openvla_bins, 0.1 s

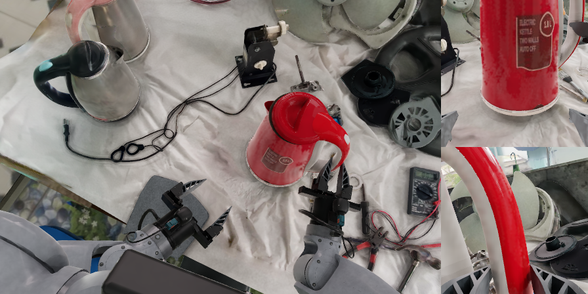R 267 39 819, 28 -91 30, 94 32 9, 25. L -12 110 791, 68 -50 54, 69 69 -23, 82. Camera 942, 0 -31 -95

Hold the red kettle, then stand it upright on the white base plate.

129 128 129 132 131 126 0 128 128 128 128 128 128 255
